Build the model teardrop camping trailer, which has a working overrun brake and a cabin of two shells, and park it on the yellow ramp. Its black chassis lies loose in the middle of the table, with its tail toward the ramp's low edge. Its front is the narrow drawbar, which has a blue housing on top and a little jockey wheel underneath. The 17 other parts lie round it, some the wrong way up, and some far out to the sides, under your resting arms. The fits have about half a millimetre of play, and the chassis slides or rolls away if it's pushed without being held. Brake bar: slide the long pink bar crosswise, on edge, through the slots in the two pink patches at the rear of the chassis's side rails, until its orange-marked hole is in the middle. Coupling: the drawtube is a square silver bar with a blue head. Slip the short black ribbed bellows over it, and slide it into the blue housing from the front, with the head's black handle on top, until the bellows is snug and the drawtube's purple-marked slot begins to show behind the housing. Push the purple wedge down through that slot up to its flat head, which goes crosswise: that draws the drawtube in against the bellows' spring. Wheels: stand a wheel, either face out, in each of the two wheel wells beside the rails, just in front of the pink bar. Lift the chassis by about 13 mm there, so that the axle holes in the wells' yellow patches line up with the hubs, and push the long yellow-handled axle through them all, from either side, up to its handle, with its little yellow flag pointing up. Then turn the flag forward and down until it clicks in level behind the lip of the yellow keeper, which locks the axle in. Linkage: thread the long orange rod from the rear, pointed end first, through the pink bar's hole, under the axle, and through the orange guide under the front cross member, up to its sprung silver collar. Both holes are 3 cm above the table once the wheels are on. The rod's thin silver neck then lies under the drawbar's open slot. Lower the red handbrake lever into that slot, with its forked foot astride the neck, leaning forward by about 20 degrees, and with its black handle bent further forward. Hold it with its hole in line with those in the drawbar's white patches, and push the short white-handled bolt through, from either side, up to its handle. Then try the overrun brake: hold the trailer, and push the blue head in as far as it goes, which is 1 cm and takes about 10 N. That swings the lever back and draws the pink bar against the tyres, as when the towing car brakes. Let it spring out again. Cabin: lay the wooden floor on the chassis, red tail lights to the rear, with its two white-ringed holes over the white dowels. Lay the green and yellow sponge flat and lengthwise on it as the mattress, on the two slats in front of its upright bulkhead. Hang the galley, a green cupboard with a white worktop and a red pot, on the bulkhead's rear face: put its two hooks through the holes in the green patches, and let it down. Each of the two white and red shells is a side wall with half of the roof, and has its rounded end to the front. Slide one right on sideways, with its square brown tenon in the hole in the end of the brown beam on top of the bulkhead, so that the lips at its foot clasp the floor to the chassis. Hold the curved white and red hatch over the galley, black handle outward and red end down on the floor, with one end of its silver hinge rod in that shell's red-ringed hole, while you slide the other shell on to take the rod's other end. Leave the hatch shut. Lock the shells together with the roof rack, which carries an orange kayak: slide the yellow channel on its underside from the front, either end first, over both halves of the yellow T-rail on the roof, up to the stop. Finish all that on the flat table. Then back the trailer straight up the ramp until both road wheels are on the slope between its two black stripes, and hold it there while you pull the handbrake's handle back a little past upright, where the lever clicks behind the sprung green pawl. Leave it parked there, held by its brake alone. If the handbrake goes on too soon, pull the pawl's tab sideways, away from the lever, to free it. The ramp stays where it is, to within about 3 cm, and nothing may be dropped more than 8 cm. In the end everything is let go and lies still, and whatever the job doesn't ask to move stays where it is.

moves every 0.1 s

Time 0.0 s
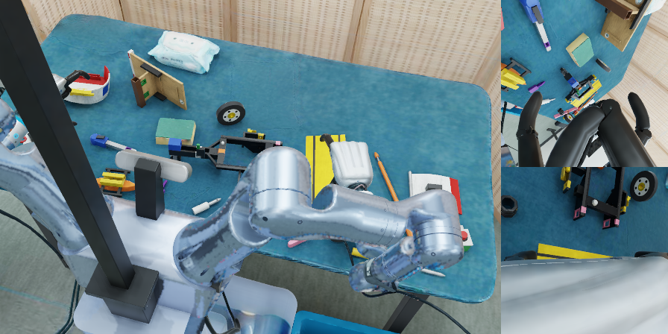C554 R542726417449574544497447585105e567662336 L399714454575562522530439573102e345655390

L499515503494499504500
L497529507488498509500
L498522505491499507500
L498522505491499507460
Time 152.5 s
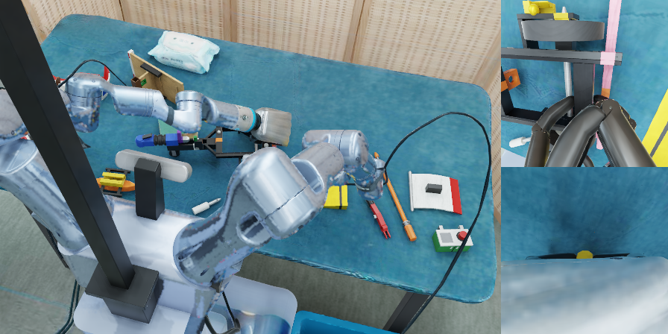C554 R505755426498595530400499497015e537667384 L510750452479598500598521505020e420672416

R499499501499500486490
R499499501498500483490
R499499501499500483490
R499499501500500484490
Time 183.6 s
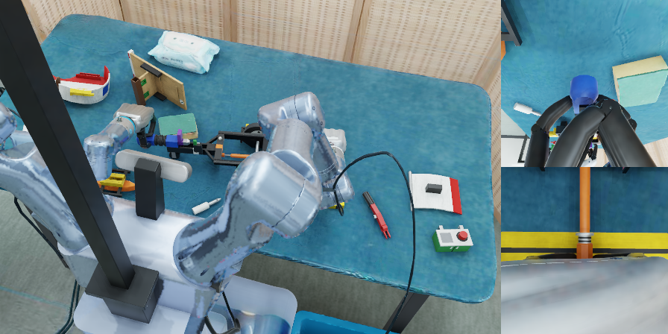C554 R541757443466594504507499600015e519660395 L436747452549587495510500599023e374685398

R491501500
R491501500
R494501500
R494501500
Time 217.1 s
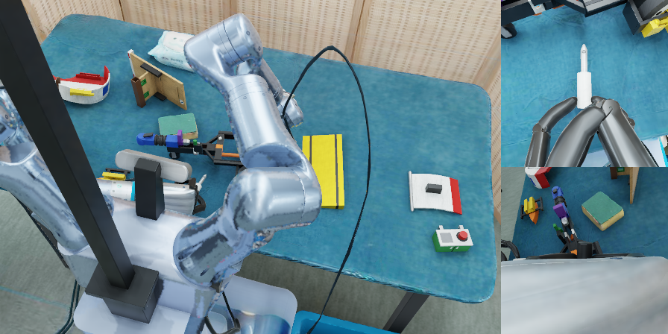C554 R497723454418556513533527591013e491623396 L466753413523586545589500455014e378675412

R474493503505493504491
R474493502505493505491
R468492502506492507491
R470493501505493506491
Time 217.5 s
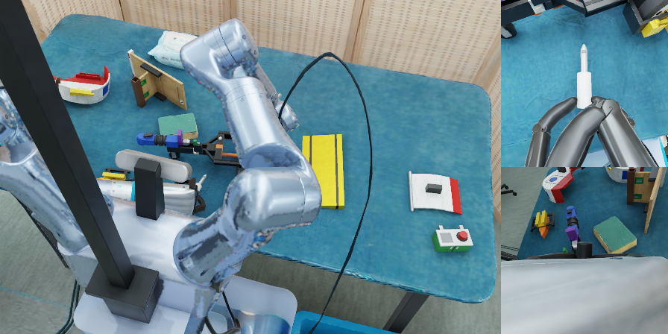C554 R486720455413549508522522595013e489625396 L466753413523586545589500455014e378675412

R471494500505493506491 L500499505502496504490
R467493499506492507491 L499499510503493509490
R466493498506492508491e493514500 L499499510501491509490
R466495496507491508491e493518500 L498500511501491509490
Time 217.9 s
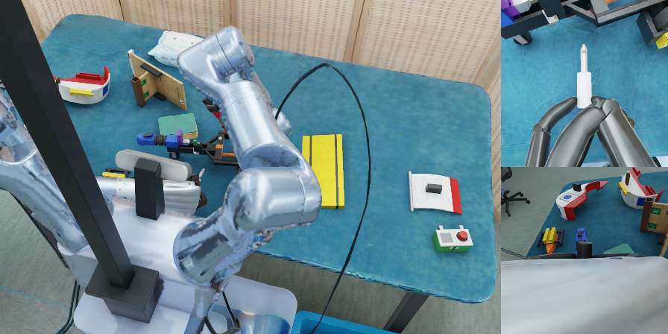C554 R473717454408539502509516598013e488629396 L465752417509585551592512463014e374674411

R466497495507491507491 L498500511501490510490
R472498496506493507491 L498500509501491508490
R478501496505494506491 L499500508500491508490
R482503495504495505491 L500500508500491509490
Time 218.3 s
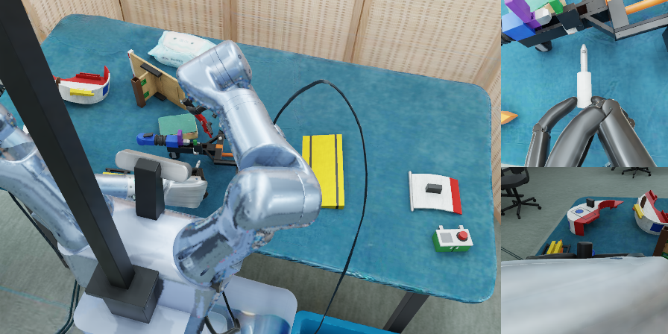C554 R462716453405531496498508600013e487636396 L464752423491582556593527475014e372676408

R484504495503496504491 L500500506499491507490
R489502497502497502491 L501500503499495503490
R493504498502498502491 L501500503500496503490
R494505498502498502491 L501499505501496504490
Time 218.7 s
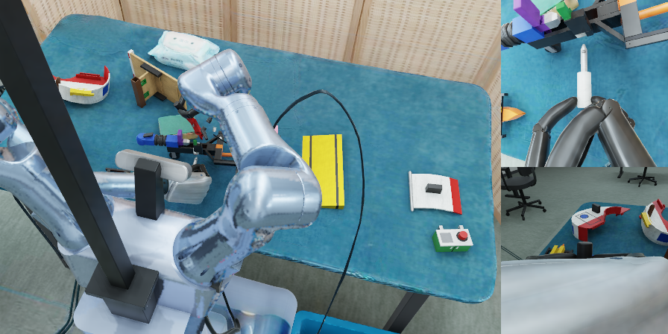C554 R458718451404528493494505600013e487640396 L463752425481581556593534483014e376677409

R495507498 L502499503500496503490
R495505499501499501491 L501499503500496503490
R496505499501499502491 L501499503501497503490
R496505498 L502499503501497503490
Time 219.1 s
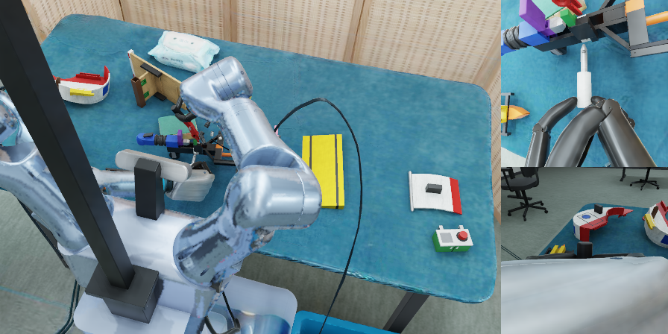C554 R456720451404526491492503600013e488643396 L463752427474579556591539488014e379678410

R496505498501499501491 L502499502501497503490
R497502499 L502499501
Re507501502
Re507500502
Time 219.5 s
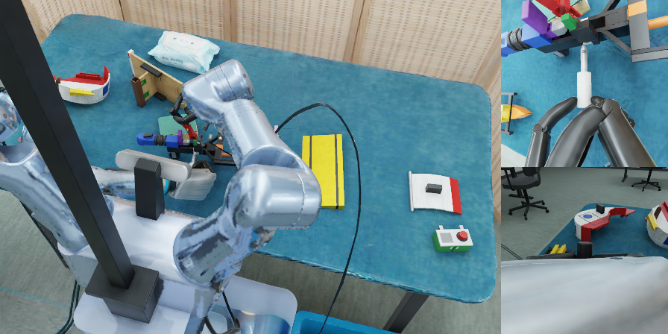C554 R455721450404526491491502600013e488645396 L463752428471578556591541491014e382678410

hold
hold
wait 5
R500503500500500499491
R500506500500500497491
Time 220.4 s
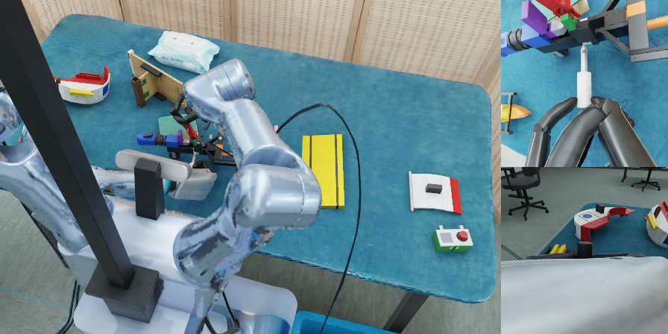C554 R455722450404527491491503600013e489645397 L464752427471578555591541490014e382678411

R500507500500501495491
R499506500500501497491
R499507500
R500508500e508505502
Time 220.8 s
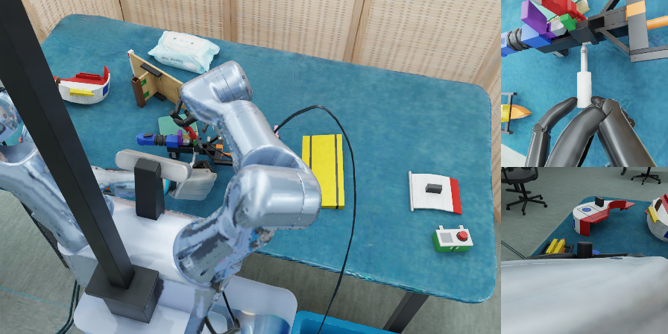C554 R454724451405530491492502600013e488645396 L464752427471578555591541490014e382678411

R501508500e510505502
R500500500500500500491
R500500500
hold
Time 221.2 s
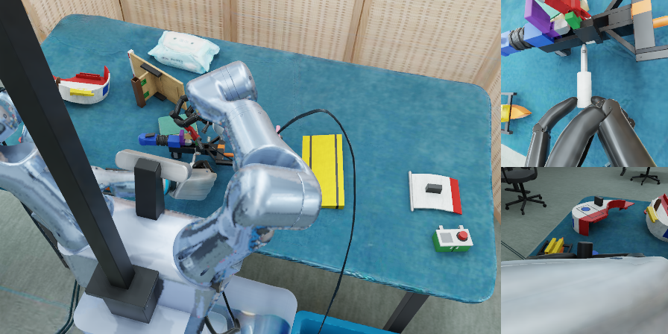C554 R455724451405530492492502600013e490645397 L464752427471578555591541490014e382678411

hold
hold
R499497499
R499493499
R502493499499501502491
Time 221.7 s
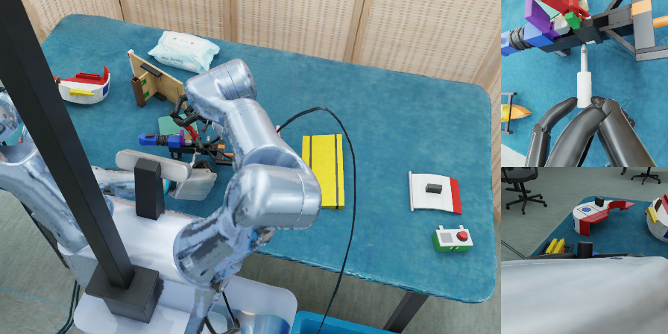C554 R455723450405530492492502600013e490644397 L464752427471578555591541490014e382678411

R504496498498501503491
R505499498497501502491
R504499499
R502500500
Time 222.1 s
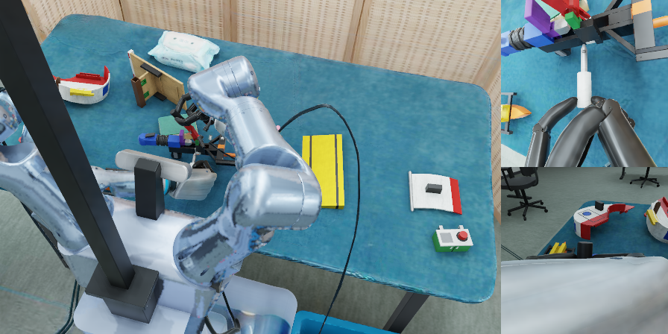C554 R456722450404527492493504600013e491643397 L464752427471578555591541490014e382678411

R501500500
hold
R502502500
R502504500500501500491
R501503500
hold
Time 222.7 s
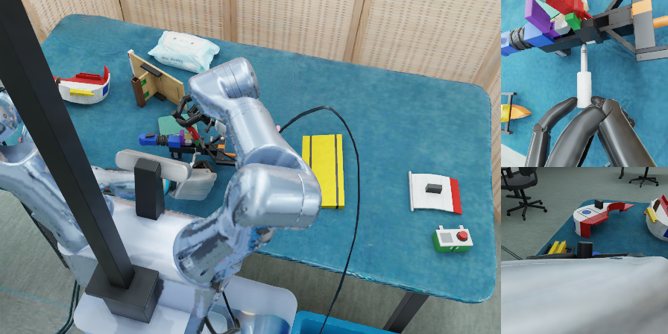C554 R456723450404527492493505600013e491644397 L464752427471578555591541490014e382678411

hold
hold
R500503501
R500506501501501500491
R501506501
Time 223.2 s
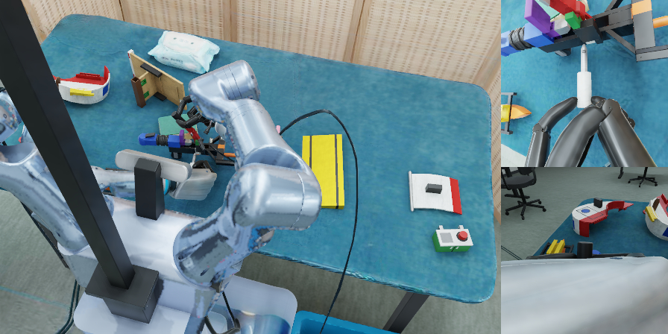C554 R456725450404527493494504600013e491646397 L464752427471578555591541490014e382678411

R501506501
R500507500
R501507500
R501507500e508503501
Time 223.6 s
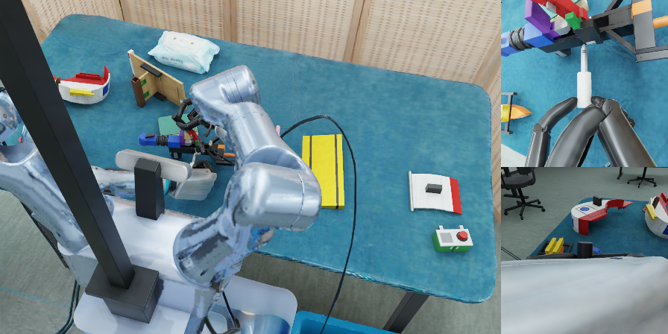C554 R456727450404527493494504600013e492648397 L464752427471578555591541490014e382678411

R501507500e509504502
R500505501
R500506500
R500507500
